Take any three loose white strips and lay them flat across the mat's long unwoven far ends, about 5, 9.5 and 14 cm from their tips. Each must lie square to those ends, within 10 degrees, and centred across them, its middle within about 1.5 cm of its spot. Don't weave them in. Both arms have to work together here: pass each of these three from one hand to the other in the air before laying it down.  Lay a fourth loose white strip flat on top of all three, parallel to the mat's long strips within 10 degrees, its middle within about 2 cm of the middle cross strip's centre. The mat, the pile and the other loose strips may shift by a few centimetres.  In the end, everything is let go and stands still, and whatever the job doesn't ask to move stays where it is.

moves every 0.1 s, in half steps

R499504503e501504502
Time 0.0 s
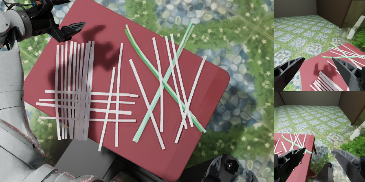C579 R565732243534558574590503457079e513661131 L457730351568558545556500417079e433693245

R497518512501504506500e504516509
R489538526501506513500e508534523
R481556543501506517500e511550537
R470568558500508520500e518562547
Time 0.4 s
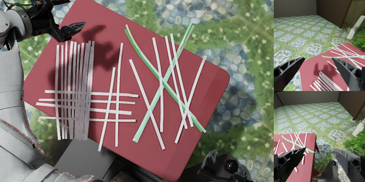C579 R562741249531562572587512452079e515669136 L457730351568558545556500417079e433693245

R461576577499506524500e524570562
R448580594498502525500e529576574
R442580605495498524500e537574587
R431576614492492523500e544570599
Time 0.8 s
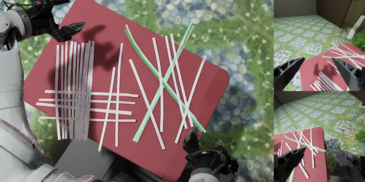C579 R551759266520570569583526450079e521683152 L457730351568558545556500417079e433693245

R431570618490488517500e549564610
R434560615487484514500e552552617
R444552609483482507500e555540620
R462542599482480499500e558528621
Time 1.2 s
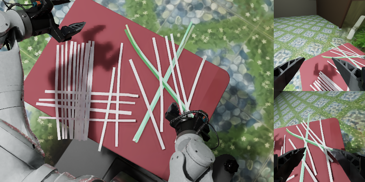C579 R538772287506579561585528455079e531692174 L457730351568558545556500417079e433693245

R478536586480478493500e557514619
R502528575480480489500e555502614
R520520563480484484500e550492607
R538512553481486480500e545486596
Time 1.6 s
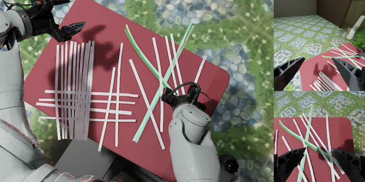C579 R538779299506588548592514463079e541693195 L457730351568558545556500417079e433693245

R545504544483488481500e539482581
R548498536486492482500e532480565
R541496526491494484500e522484547
R526496515496496491500e514490527
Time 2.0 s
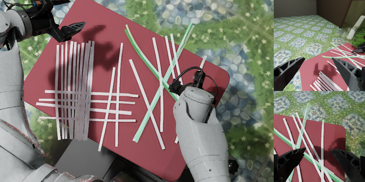C579 R546779305513590541594501467079e547690207 L457730351568558545556500417079e433693245

R510498504e507496510
hold
hold
hold
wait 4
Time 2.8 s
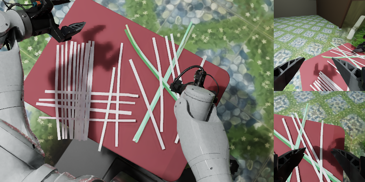C579 R546779305514591540595500467079e547689208 L457730351568558545556500417079e433693245

R501506502500500500460
R503510501500500500460
R501510502500500500462
R500510504500500500481
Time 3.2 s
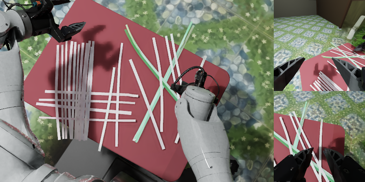C579 R547781305514591540594500467031e547689209 L457730351568558545556500417079e433693245

R500510504500500500493
R502510504
R501510502
R501510502
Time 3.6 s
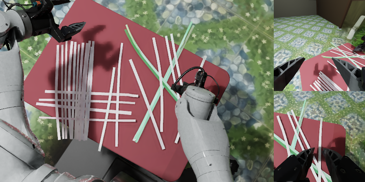C579 R548784305514591539594500467028e547689211 L457730351568558545556500417079e433693245

R499510503
R500510504
R500510504
R500510504
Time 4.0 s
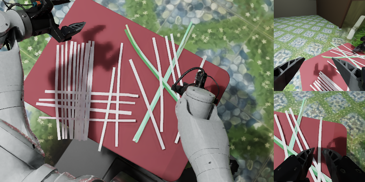C579 R548786306514591539594500467028e547688212 L457730351568558545556500417079e433693245

R500510504
R501510502
R501510502
R499510503
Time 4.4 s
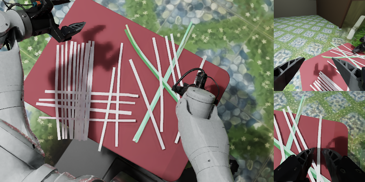C579 R549788306514591539594500467028e546688214 L457730351568558545556500417079e433693245

R500510504
R500510504
R502510504
R500510504
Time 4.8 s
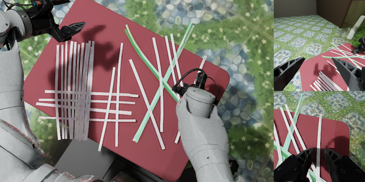C579 R550791306514591539594500467028e546687216 L457730351568558545556500417079e433693245

R499510503
R499508503
R499506503
R497504503
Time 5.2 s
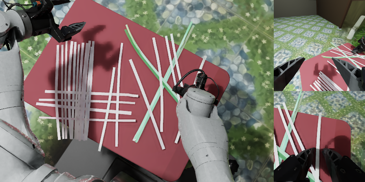C579 R550792306514591539594500467028e545687217 L457730351568558545556500417079e433693245

R497504503
R500500500
R500500500
hold
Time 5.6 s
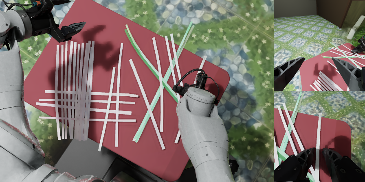C579 R550792306514591540594500467028e545686218 L457730351568558545556500417079e433693245

R498498501
hold
hold
R497504497
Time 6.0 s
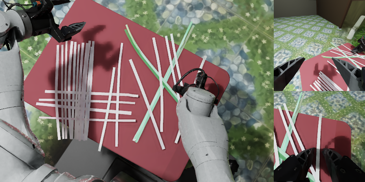C579 R550792306514591540594500467028e545686218 L457730351568558545556500417079e433693245

R495506498
R496504500501500502478
R497502497501500502478
R498502496500500500490
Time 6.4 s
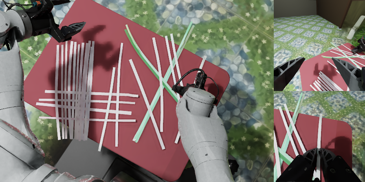C579 R549792307514590541594501467008e545686218 L457730351568558545556500417079e433693245

R498502496
R498502496
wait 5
R499492498 L507506495501506502460
R497482499 L511510489501510506460
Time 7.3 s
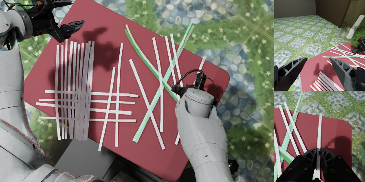C579 R549792306514591540595500467008e545687216 L458731350568559544554501416055e431693245

R495462504502496499500 L522524475500524515466
R490448507503492501500 L535534464502536519484e444484502
R476450504503480501500 L546544454501544523494e435480506
R463456500503468501500 L547556443500550530500
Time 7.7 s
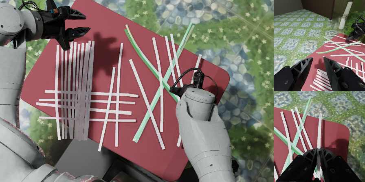C579 R546785305510591540597500474008e549688211 L464737345568567530534508406030e424691246

R446468497502456499500 L555554444502550530500
R441476495504450498500 L553552447503550527500
R439480495504448498500 L555550446501552528500e461480541
R444480496502448499500 L554548449501552528500e461476551
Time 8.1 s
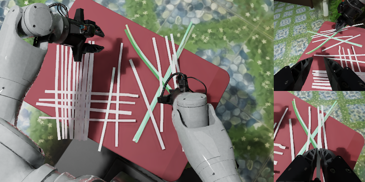C579 R531780302493591541599501514008e556686208 L476749332557582505491512401030e418688253

R442478496502448499500 L551552446502552530500
R445478497503448497500 L553552445502552530500
R442480496501446497500 L556548448503552527500
R441480499502446499500 L555546451503552527500e520492563
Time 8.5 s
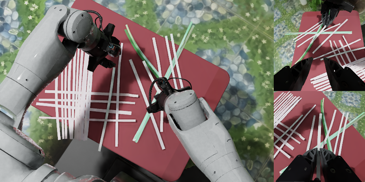C579 R520778299479591536589502546008e562683213 L484758323540591491458509410030e419687262

R451480501504454498500 L548542454502546525500e522490562
R454482500504460498500 L540540461501542523500
R468484503504472498500 L530526472500528515500
R481486506502482499500 L523514482501518508500
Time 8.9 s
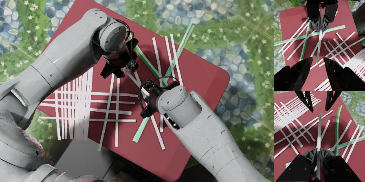C579 R510776297470591529572501570008e564679219 L493766315520596483432501426030e425686271

R491492508502490499500 L508508492500508504500e502492519
R498494510 L505502496e495492515
R501494506 L496500506
R501494506
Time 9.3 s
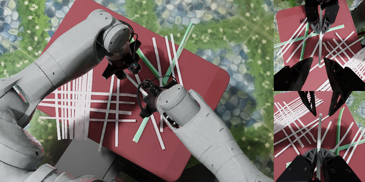C579 R509775297469591529569501572008e564678220 L494767314519596482431500428030e425685273

R501494506
R501494508
R501496506
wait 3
L502516495502504499500
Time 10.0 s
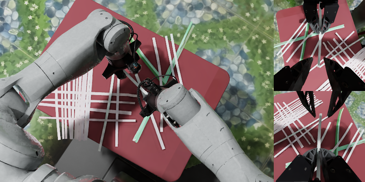C579 R509775298469591529569500572008e564678220 L494767314519597482430500428030e425685274

L503528492
L505528487498506501500
L505522487e502496510
L508516492e499494513
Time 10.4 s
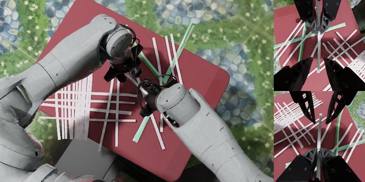C579 R509775298469591529569500572008e564678220 L495772312518597482428500430030e426685274

L498512496
L501510497
L502510499
L504510498
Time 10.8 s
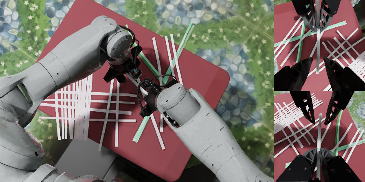C579 R509775298469591529569500572008e564678220 L494774313518597482429500430030e426685275

L504510498
L504510498e499494509
L503508497e498494510
L499504498500502500475
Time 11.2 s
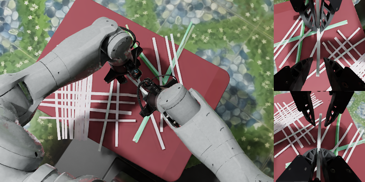C579 R509775298469591529569500572008e564678220 L494776312518597482428500430024e427684276

L502500499500502500475
L502500499500502500488
hold
hold
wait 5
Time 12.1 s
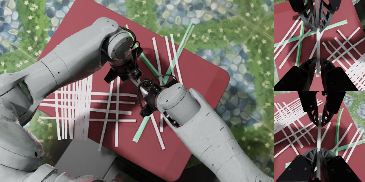C579 R509775298469591529569500572008e564678220 L494776312518597481428500431008e427684276

R500500500500500500513
R497500499500500500513
R499498498500500500509
R501494497
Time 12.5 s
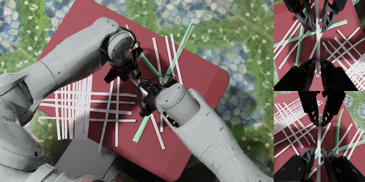C579 R509774298469591529569500572020e564678220 L494776312518597481428500431008e427684276

R506484493 L496500502
R511474491 L494500501500498500500
R521468498500506500500 L470504502500490500500
R529468503500510500500 L445506504500484500500
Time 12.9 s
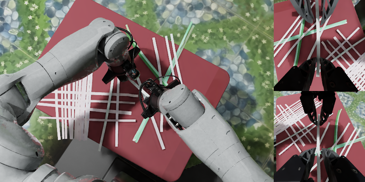C579 R511769297470591529571501571020e567677218 L491776312519596482430500428008e423683275

R540478513502518499500 L411512505501478502500e434478482
R549490523502526499500 L394512506500472500500e424474476
R552502526500532500500 L379514506501470502500
R554508529498534501500 L378516504501468502500
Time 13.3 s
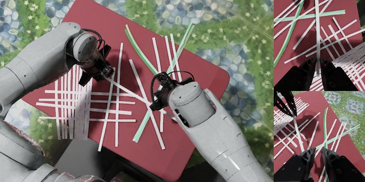C579 R521768302477591535583500556020e568678215 L470779314523596486446501416008e410678270

R551516528498532501500 L375516503501468502500
R546520526501530502500 L376514505501468502500
R539532520501526502500 L376514505501470502500
R534542518498524501500e479504518 L374514506499470503500
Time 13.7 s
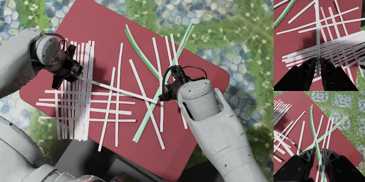C579 R531773307484590540593500537020e564680215 L447782315525596492466501406008e399673263

R531546517498522501500e476502525 L372514505499468503500
R534546518499520498500 L372514506501468502500
R530542515499518498500 L384514504501472502500
R525538513498516501500 L398512504501474502500e492498482
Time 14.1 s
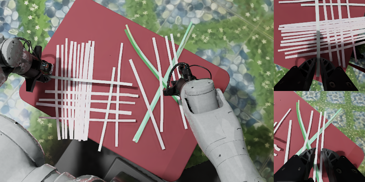C579 R537782311489590541597500524020e559681220 L423784316526596497486501401008e394669259

R518528507498510501500 L428508504501482502500e499502487
R513516505500506500500 L455506502500488500500
R504504505 L481502502
R501500502 L494500501
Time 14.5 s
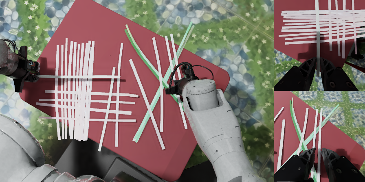C579 R539785312491591541598500521020e556681222 L415785316526596499493501400008e394669258

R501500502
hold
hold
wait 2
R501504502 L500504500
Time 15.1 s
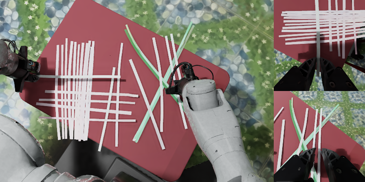C579 R539785312491591541598500520020e556681222 L415785316527596499493501400008e394669258

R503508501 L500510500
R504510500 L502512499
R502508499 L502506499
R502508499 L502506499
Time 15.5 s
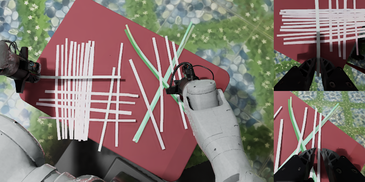C579 R539786312491590542598501520020e555681223 L416787316526596499494501400008e395670258

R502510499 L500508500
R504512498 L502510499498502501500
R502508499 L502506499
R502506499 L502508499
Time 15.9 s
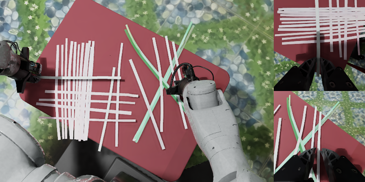C579 R539788312491590542598501520020e553681224 L416788316526597499493500400008e396671259

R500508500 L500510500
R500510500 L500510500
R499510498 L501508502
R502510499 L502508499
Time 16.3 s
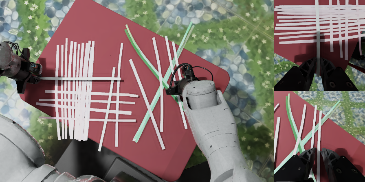C579 R539790312491590542598501520020e551680226 L415790315526597498493500400008e397672259

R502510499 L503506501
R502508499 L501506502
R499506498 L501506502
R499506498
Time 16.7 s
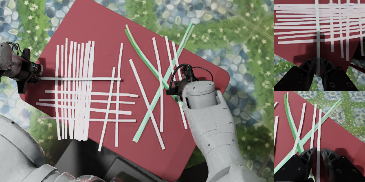C579 R539791312491590542598501520020e550680227 L416791316526597498493500400008e398673260

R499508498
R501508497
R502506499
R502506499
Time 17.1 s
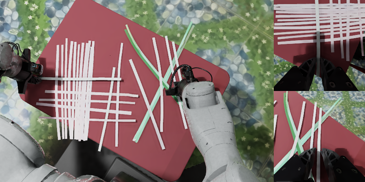C579 R539792312491590542598501520020e548680228 L416792316526597498493500400008e398673260

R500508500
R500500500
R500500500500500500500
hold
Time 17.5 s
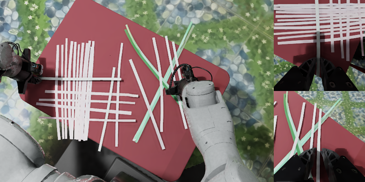C579 R539792313491590542598501520020e548680228 L416792316526597498493500400008e398673260

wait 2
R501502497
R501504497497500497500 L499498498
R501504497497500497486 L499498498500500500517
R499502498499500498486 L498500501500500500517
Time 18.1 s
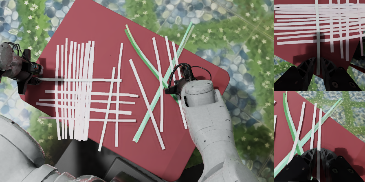C579 R539792313492591542598500520010e547679229 L416792315526597498493500400017e398673260

R501502497500500500494 L498500501500500500511
R500504496
R503504497
R503502497
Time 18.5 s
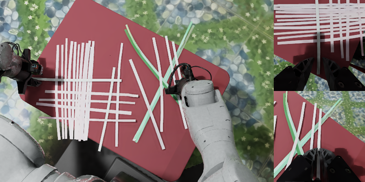C579 R539792313491590542598500520007e547679229 L416792315526597498493500400024e398673260

R502502495
R500502496
hold
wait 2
R499496498 L500488500
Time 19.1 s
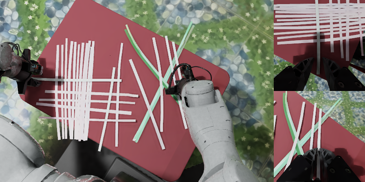C579 R539792313491590542598500520007e547679229 L416792315526596498493500400024e398673260

R500490500 L500478500
R501474502 L512456502501504502500
R500460504 L526438500500506500500
R490456502503494501500 L556426500500514500500
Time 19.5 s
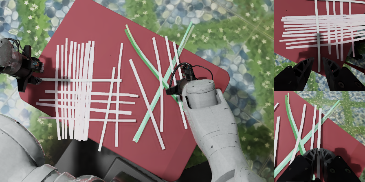C579 R539788312492591540598500521007e553680224 L420781315526597497490500401024e393668258

R480456500503490501500 L575424498500522500500
R468464492501482502500 L601432498502528499500
R456470484501476502500 L612442498502528499500
R450476480502472499500 L625462497499530498506
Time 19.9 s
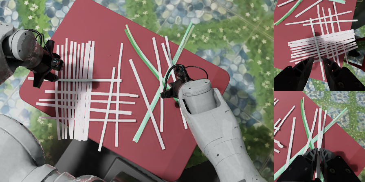C579 R532781309486591539594500534007e559680220 L440769314525597492471500404025e392665260

R448478479502468499500 L629476502502532499506
R445480478500468500500 L633488502502534499500
R448480481502468499500 L640494502501534497500e569556540
R446480480503468501500 L642496503501532497500e583558541
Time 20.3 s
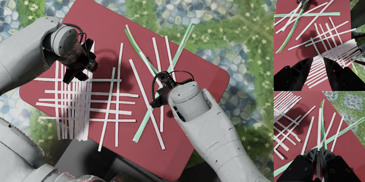C579 R520778303477591534584501555007e562679219 L466767314522597487449500414029e402673269

R447480477501468502500 L642496501499532498500
R453482481502472499500 L625496503499530498500
R460482487502474499500 L613496504501526497500
R470488491500482500500 L575498503502518499500
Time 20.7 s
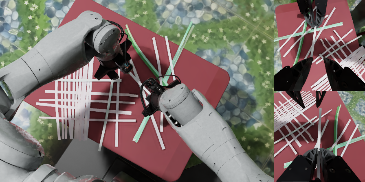C579 R511776298471591529572501570007e564677221 L489767314520597483433500426029e418680276

R482490499502490499500 L548498501500510500500
R489492500 L518500501
R494494502 L509500501e501494513
R500494504 Le498492510
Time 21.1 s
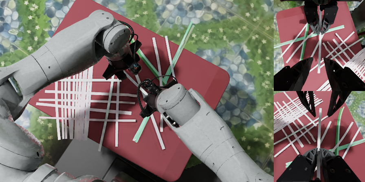C579 R509775298470591528570501572007e564677221 L494767313519596482431500428029e422681278

R500496504 L498500505
R500496504
R502496504
R502496504
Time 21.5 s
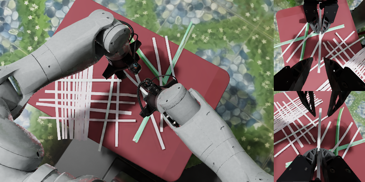C579 R510775298470591529569500572007e564677221 L494767314519597482431500428029e422681279

hold
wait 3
L502514495500504500500
L502526490
L505528487500504500500
